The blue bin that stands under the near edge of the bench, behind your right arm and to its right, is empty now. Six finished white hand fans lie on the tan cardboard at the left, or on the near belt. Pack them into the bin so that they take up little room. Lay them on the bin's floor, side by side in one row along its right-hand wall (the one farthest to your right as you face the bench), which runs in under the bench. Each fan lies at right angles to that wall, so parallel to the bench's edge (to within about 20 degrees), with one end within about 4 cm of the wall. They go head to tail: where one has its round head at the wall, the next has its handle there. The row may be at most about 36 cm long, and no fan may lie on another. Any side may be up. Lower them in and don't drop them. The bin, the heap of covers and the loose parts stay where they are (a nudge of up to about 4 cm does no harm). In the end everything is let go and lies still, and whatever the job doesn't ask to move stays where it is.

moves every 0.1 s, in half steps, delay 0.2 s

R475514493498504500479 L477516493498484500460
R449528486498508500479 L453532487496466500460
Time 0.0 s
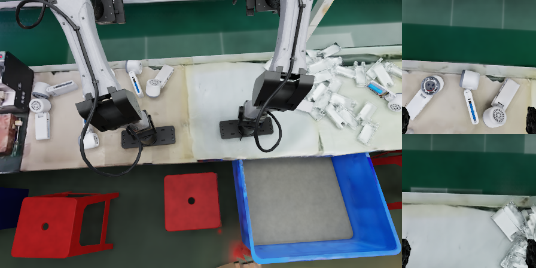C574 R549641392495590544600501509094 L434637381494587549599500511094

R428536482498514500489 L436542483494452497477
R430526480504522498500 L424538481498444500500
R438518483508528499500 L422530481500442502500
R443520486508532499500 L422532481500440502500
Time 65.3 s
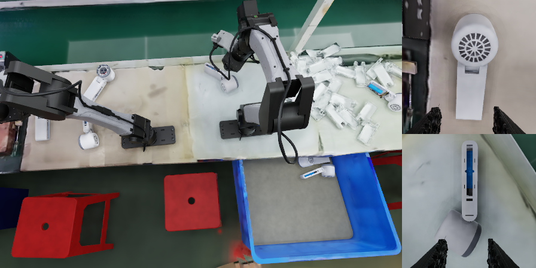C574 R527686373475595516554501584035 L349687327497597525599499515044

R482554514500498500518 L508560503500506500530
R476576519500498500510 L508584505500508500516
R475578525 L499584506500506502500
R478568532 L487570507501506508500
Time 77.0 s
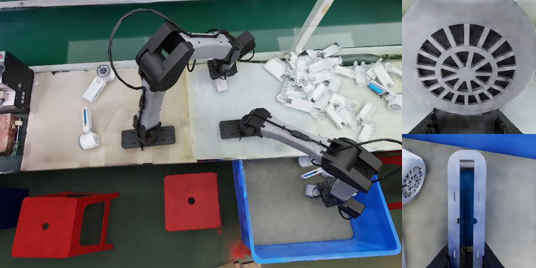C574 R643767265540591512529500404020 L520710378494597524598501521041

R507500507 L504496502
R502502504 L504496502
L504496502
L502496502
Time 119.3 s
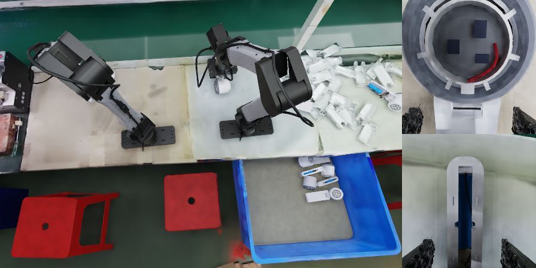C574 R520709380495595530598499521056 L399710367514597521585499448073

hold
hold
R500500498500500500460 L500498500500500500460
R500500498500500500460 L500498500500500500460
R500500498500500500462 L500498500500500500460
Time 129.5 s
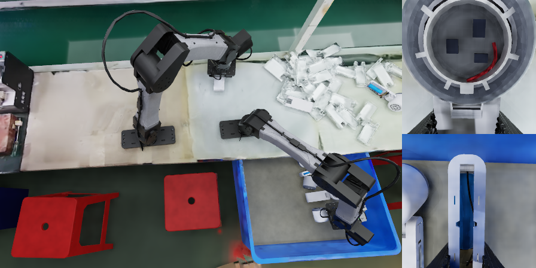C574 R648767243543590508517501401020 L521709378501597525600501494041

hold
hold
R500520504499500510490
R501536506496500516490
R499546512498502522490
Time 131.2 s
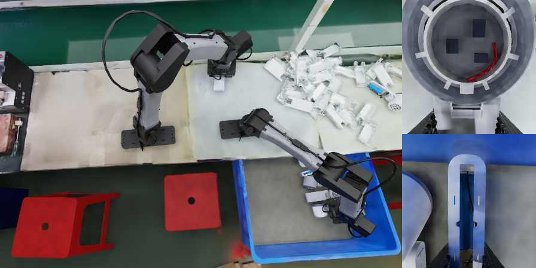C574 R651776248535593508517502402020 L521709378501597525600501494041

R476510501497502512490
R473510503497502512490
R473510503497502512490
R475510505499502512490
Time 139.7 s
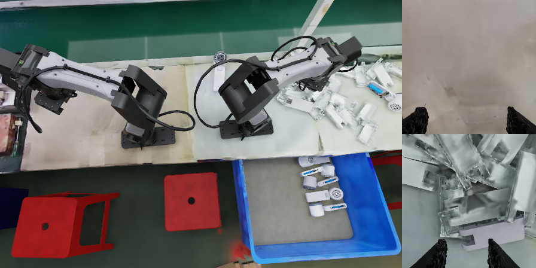C574 R590685358516594530587500451035 L393670331472595511540501591064

R439514539491500505500 L478486502506506505500
R438514535492500503500 L481486506506506505500
R436514531492500501500 L483488506504506504500
R435514527494500499500 L483488506504504504500
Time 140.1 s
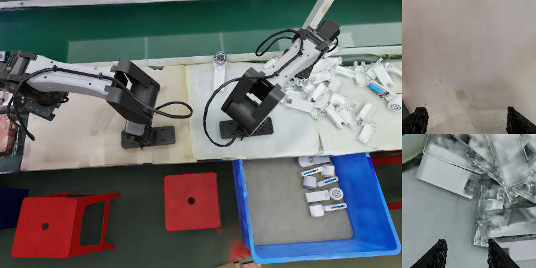C574 R577685369511595531592502462035 L389669327472595511538501592064

R433512521494500499500 L483488506504504504500
R434512517494500499500 L483488506504504502500
R434512515494500497500 L483488506504504502500
R431514508494500497500 L487492505
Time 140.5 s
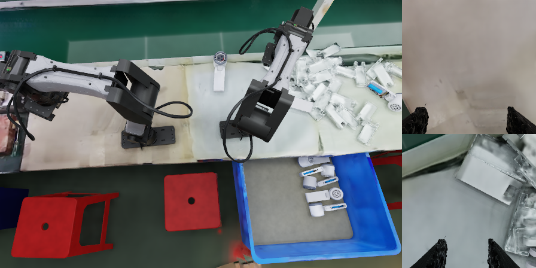C574 R564685375507595532596502472035 L389669328471595511539501592064

R429514504494500497500 L494496503
R434514501494500495500 L496498502
R434512497494502495500 L496498502
R434514493494502495500
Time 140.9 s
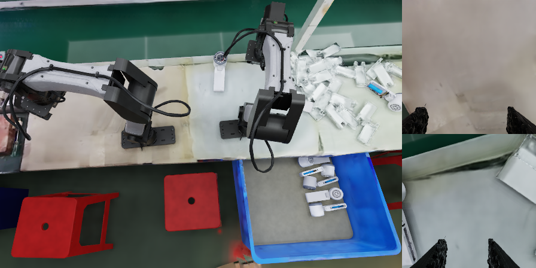C574 R549685377503595532598503483035 L387668328471595513540500592064

R435514491495502493500
R439514489495502493500
R449514490495504493500
R460514494495508491500
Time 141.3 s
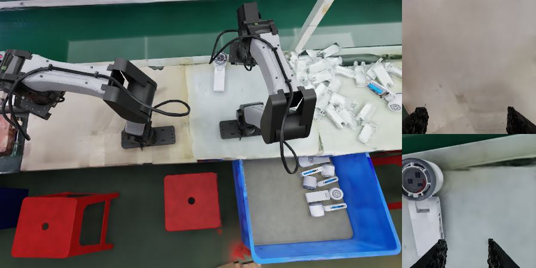C574 R534685376499595532600503493035 L387668328471595513540500592064

R472512497497508492500
R480508502499508492500
R493506505499510492500
R495504509499510492500
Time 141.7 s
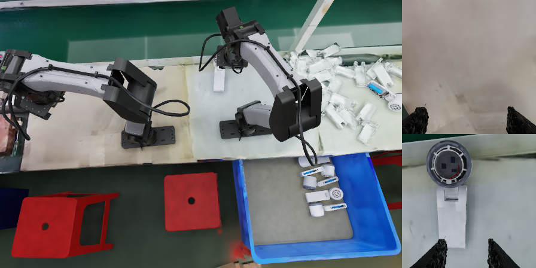C574 R526687374498595530600503497035 L387668328471595513540500592064

R497504510501508492500
R493500511501506492500
R493498511503506492500
R492498513503506492500
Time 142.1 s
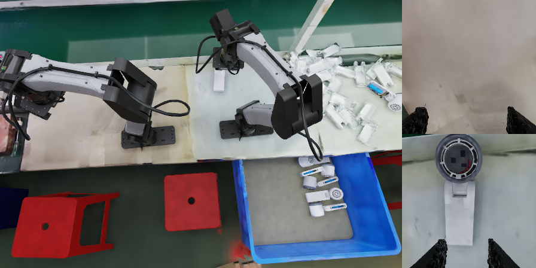C574 R523687373498596529600503498035 L387668328471595513540500592064

R492498513503506492500
R496498516503508492500
R500498516503508492500
R506496519503510492500
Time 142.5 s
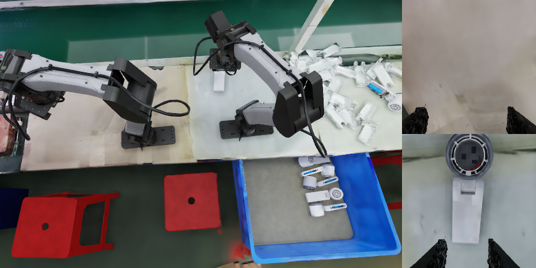C574 R520688372498596529600502499035 L387668328471595513540500592064

R508496519503508492500
R508496517503508492500
R508498515503508492500
R509500513503508494500
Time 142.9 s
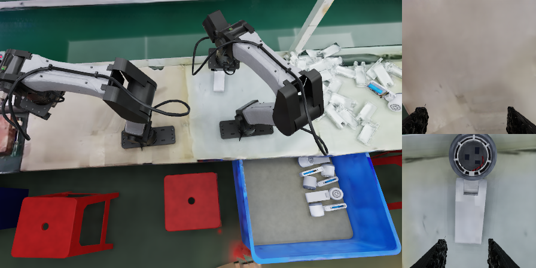C574 R520687373499596529600502498035 L387668328471595513540500592064

R505500509502504496500
R503498506
R502498504
hold
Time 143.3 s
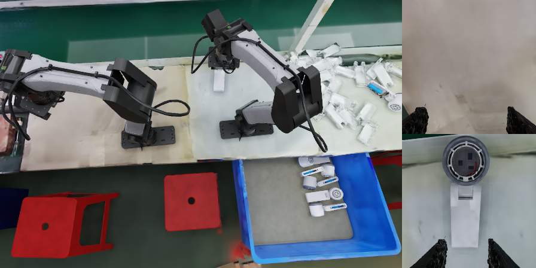C574 R521687374502596529600499496035 L387668328471595513540500592064

hold
hold
R497528510500500500538
R494556519500500500538
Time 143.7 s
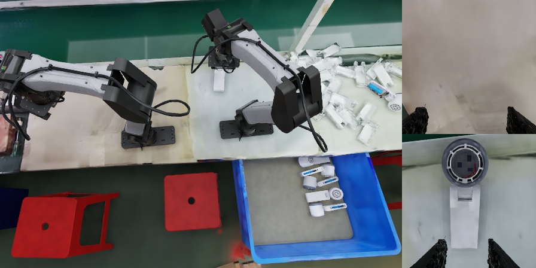C574 R521687374502595530600499496035 L387668328471595513540500592064

R493582523500500500520
R498590520
R498576520
R496560522506498505500
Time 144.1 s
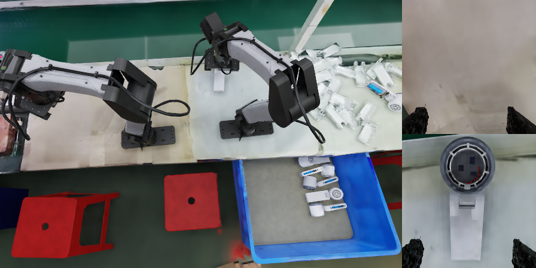C574 R521696376504596528600497495073 L387668328471595513540500592064

R496548520506498505500
R497544512
R497538508
R500536502
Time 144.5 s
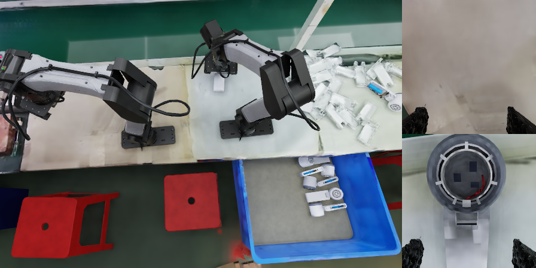C574 R520703379503595530600499493073 L387668328471595513540500592064

R502534500
R502536496
R502536496
R503534494
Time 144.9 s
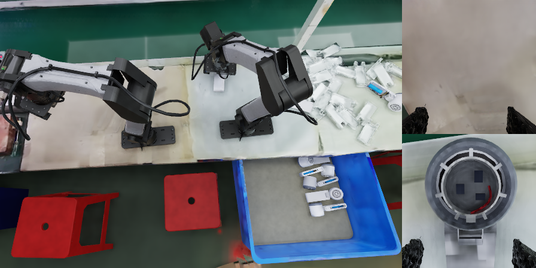C574 R520706381503595531600499493073 L387668328471595513540500592064

R503528494
R503522492
R505520491
R505518489496496500500
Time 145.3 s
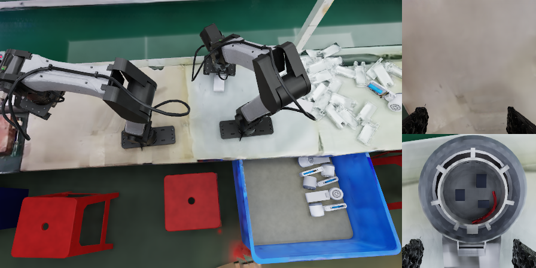C574 R519708381503595532600499493073 L387668328471595513540500592064

R506520487496496500500
R503516488496496500500
R501510492
R498504498
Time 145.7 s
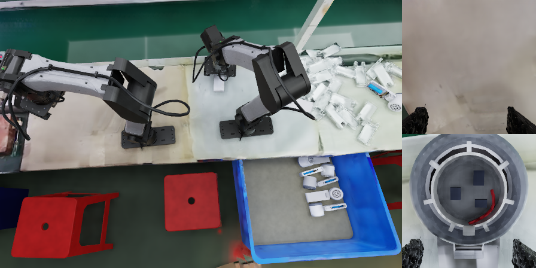C574 R521710380503595531600498494073 L387668328471595513540500592064

hold
R496500498
R496500496
hold
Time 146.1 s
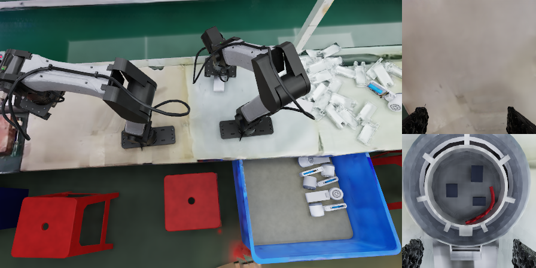C574 R520711380503595531600499495073 L387668328471595513540500592064

hold
hold
R500500498498500500460
R500500498498500500460
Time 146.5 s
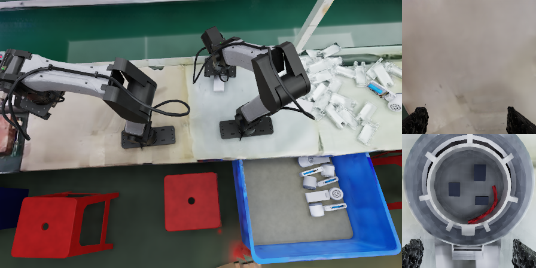C574 R520711380502595531600499495073 L387668328471595513540500592064

R500500498498500500460
R500500498498500500460
R502500498500500500460
R502500498500500500460
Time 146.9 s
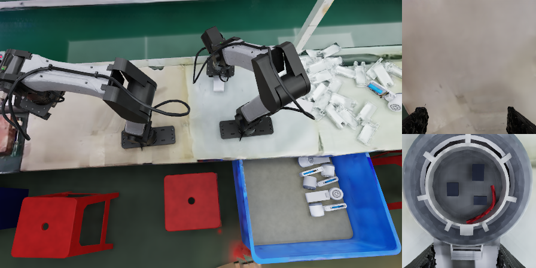C574 R520711380502595531600499495041 L387668328471595513540500592064

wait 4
R502470498
R502440498
R520398502500504500490
R537360510506508501490
R559376513508512501490
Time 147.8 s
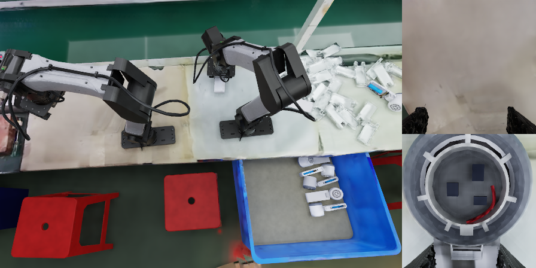C574 R521707378503596527600498495041 L387668328471595513540500592064

R577414499504512498490
R584450489498512496490
R584464489498510496490
R579464499504508498490
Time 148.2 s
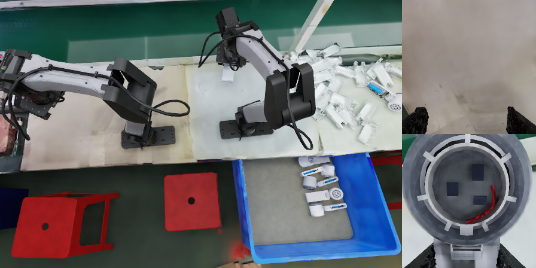C574 R533693380506596529599498483041 L387668328471595513540500592064

R578464503508508499490
R578466501510508499490
R579468497510508497490
R577470495510506497490
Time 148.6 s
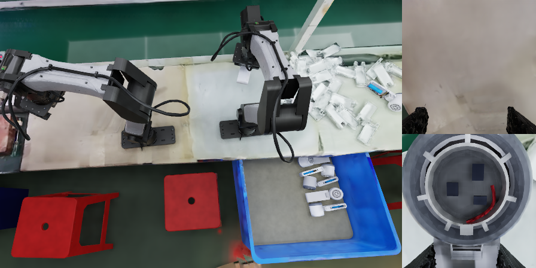C574 R548691377510596526596497473041 L387668328471595513540500592064

R578474489508506497490
R576476484508506497490
R574476482508506497490
R573478478509506495490
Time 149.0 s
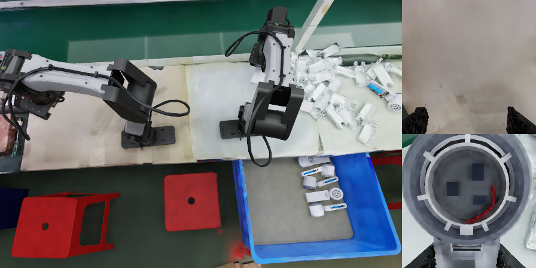C574 R562690374514596525593497462041 L387668328471595513540500592064

R571478474509506495490
R572478472509506495490
R568478465509504493490
R567480463509504493490
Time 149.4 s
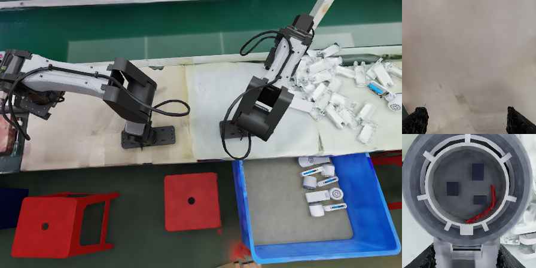C574 R575689367517596524588496453041 L387668328471595513540500592064

R565480461511504493490
R561482457509504493490
R559482454509504491490
R557484454509504491490
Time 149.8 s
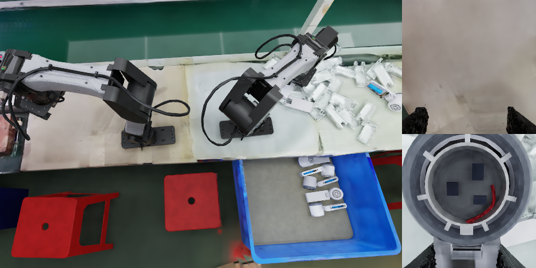C574 R586689358519596522583496444041 L387668328471595513540500592064

R556488452509504491490
R554490450507504491490
R556494448507504491490
R554496446507504491490
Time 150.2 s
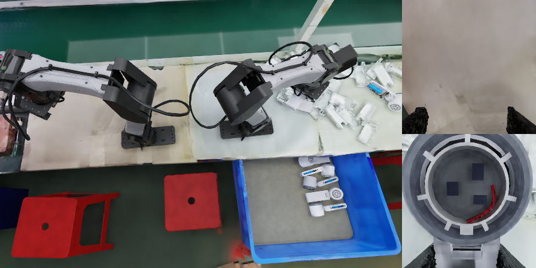C574 R594689346523595521576496436041 L387668328471595513540500592064

R555496442507504489490
R557494442508504487490
R557496440506504485490
R555496438506504485490
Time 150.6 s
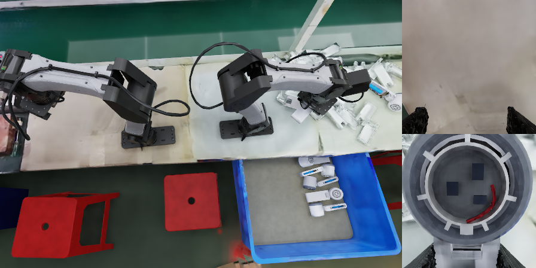C574 R599691334523595519570497428041 L387668328471595513540500592064

R556494436504506482490
R554494432504506482490
R556494430504506482490
R556492428502506482490
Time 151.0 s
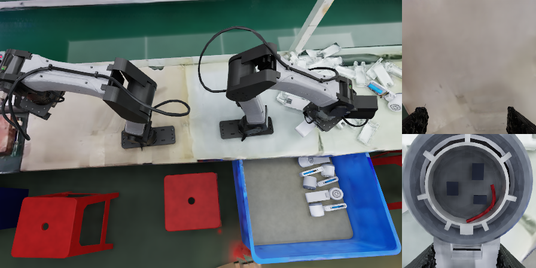C574 R602694321525595517563498422041 L387668328471595513540500592064

R559488424500506480490
R563484421500506478490
R565484419498506478490
R566486417498508478490
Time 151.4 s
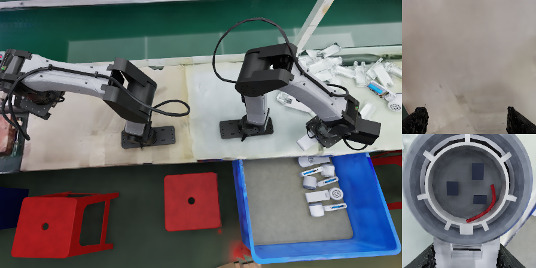C574 R605697309526595516555499417041 L387668328471595513540500592064

R564486415498508478490
R564486413496508477490
R563486408496510479490
R563488408496510479490
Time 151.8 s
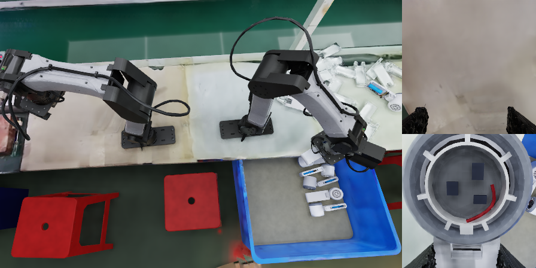C574 R609700296529595513548498412041 L387668328471595513540500592064

R563488406496510481490
R563494406494510481490
R563498408494510481490
R561502408494510481490
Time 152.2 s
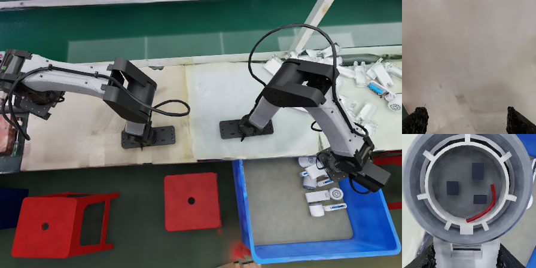C574 R613702282531594510540497408041 L387668328471595513540500592064

R563508408494510481490
R567510407492510481490
R567514409492510481490
R568520413492510479490
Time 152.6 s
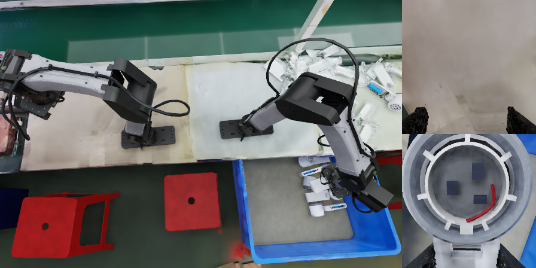C574 R617707270533594507533496406041 L387668328471595513540500592064

R568528415490512479490
R570532417490512481490
R571536421490512481490
R573540424488512481490
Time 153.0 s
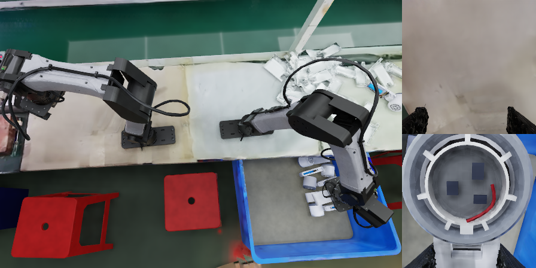C574 R622716260535594504528493404041 L387668328471595513540500592064

R571544425488512481490
R570548429488510481490
R571550427486510480490
R570550429486510480490
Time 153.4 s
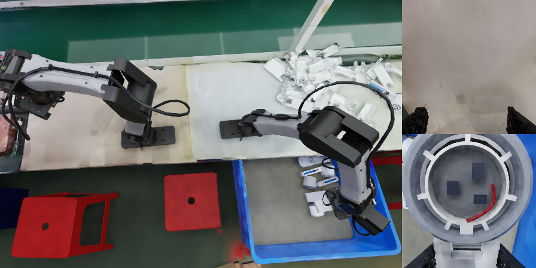C574 R628726253537593501525491403041 L387668328471595513540500592064

R571550427484510480490
R571552425484510482490
R569552425484510482490
R567552423484510484490
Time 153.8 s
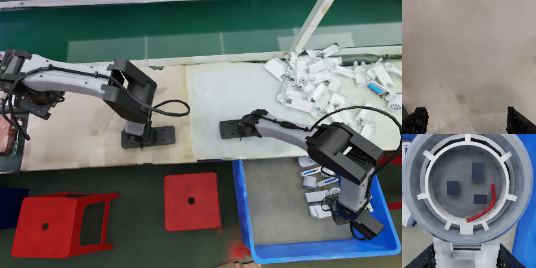C574 R634739247540592498522488403041 L387668328471595513540500592064

R563552421483508486490
R561550418481508486490
R555552422481508488490
R548550429483508488490
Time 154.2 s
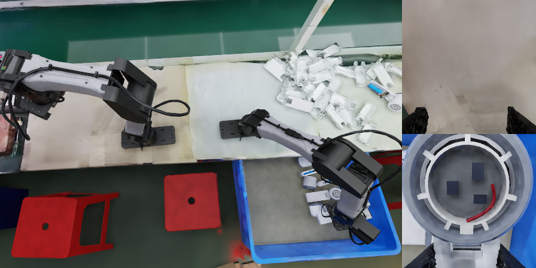C574 R640750240543590494520485403041 L387668328471595513540500592064

R542544434485506490490
R537534442487506490490
R532518449487506490490
R527514459487504490490
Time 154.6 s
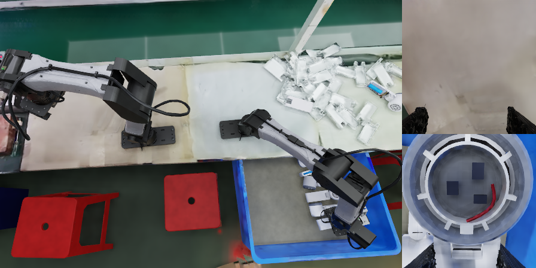C574 R644760234544590491519482404041 L387668328471595513540500592064

R526512467489504491490
R526514469489504491490
R524514468489504491490
R524512468489504491490
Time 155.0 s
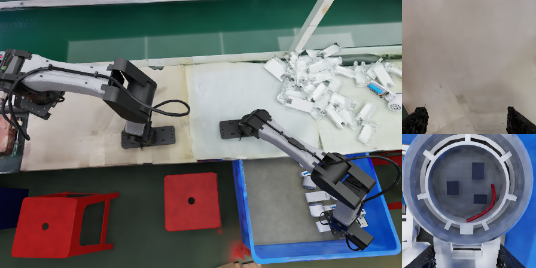C574 R644764232544589490518481404041 L387668328471595513540500592064

R524510468489504491490
R524508468489504491490
R524508468489504491490
R524502468489504491490
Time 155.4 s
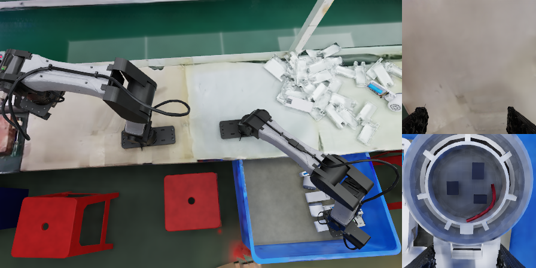C574 R644767232544589490518481404041 L387668328471595513540500592064

R524498468489504491490
R523492470491504491490
R524492468491504491490
R523492470491504491490
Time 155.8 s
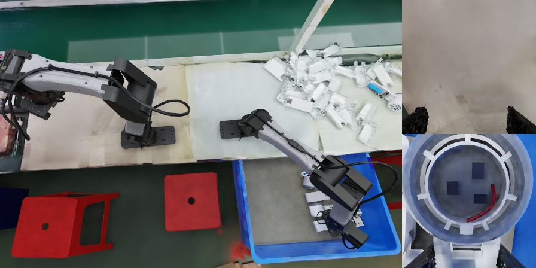C574 R644768232544589490518480404041 L387668328471595513540500592064

R521494472491504493490
R516496480493504493490
R510496485494504495490
R507498491
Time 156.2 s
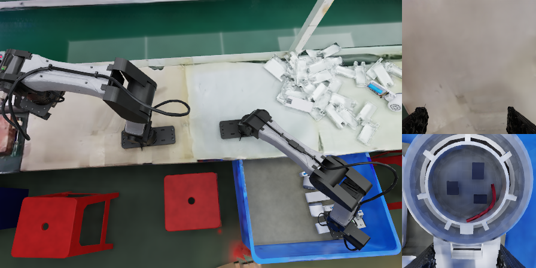C574 R647768230546588487517477404041 L387668328471595513540500592064

R505498494
hold
hold
hold
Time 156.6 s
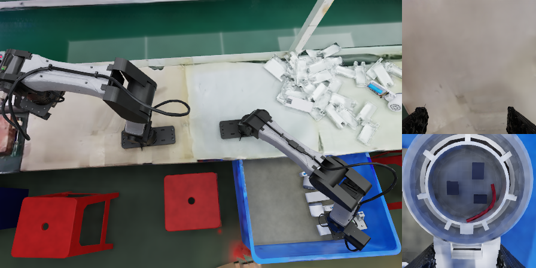C574 R647767228547587485516475404041 L387668328471595513540500592064

hold
R501520506499502510490
R503534508498504516490
R503544512500504520490
R497548526501504524490
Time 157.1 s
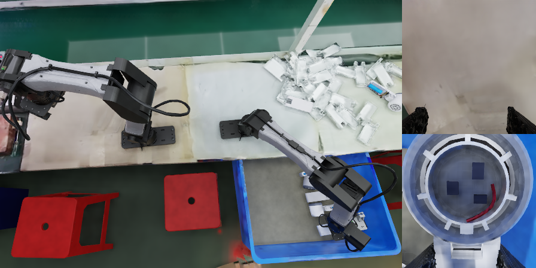C574 R648768226546587482514473405041 L387668328471595513540500592064

R494536532504502521490
R492530533504502519490
R491522529504502515490
R491520525505502513490
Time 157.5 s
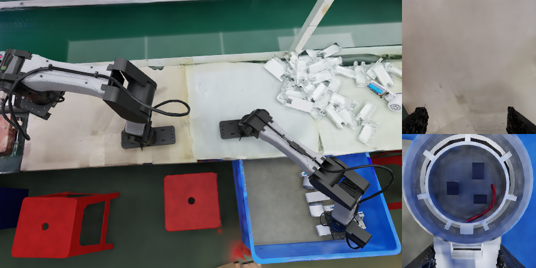C574 R648774228539590481514473405041 L387668328471595513540500592064

R491522529505500513490
R493520529505500513490
R494518532505500511490
R494514534505500509490
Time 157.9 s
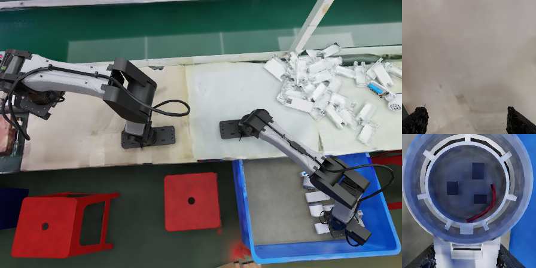C574 R648776229536591480514473405041 L387668328471595513540500592064

R495510530505498509490
R491510525505498509490
R489510523505498507490
R489510523505498507490
